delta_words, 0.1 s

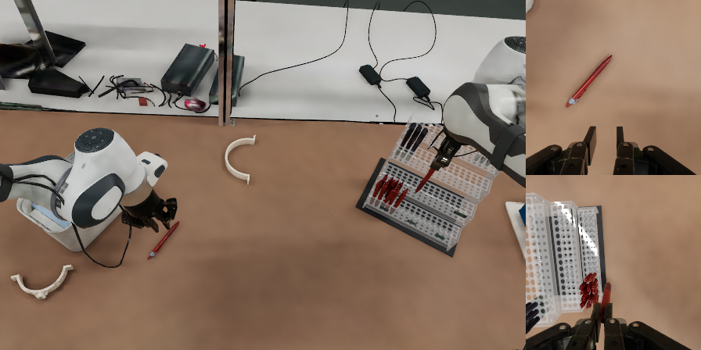R 487 743 575, 1 100 0, -53 1 -85, 9. L -174 930 476, 24 97 2, 95 -24 22, 25. Camera 1097, 7 82 57, 100 -9 0

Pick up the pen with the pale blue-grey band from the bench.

R right 24 down 6 away 30 ccw 3 close 8 L right 5 down 13 near 5 tipaway 1 cw 8 tipleft 3 close 1
